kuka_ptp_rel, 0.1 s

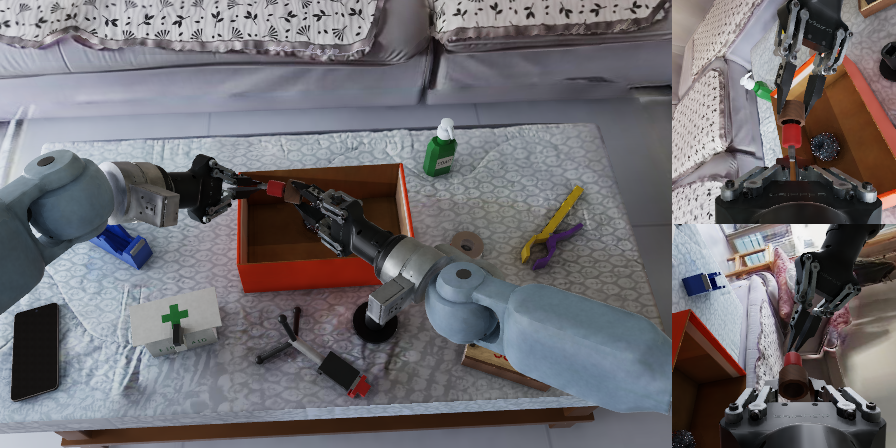R joints 5 47 -63 93 -7 -5 16, 628 30 221, 69 71 -13, 25 -7 97, 32. L joints -29 -40 69 -85 -18 -6 30, 646 90 224, 46 -64 -62, -68 19 -71, 7. Camera 116 -3 967, 52 -2 -85, -5 -100 0

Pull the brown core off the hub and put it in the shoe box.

R: PTP_REL {A1 -0.12, A2 -0.21, A3 0.04, A4 0.15, A5 -0.10, A6 0.02, A7 0.00}
R: GRIP(0.0)
L: GRIP(0.0)
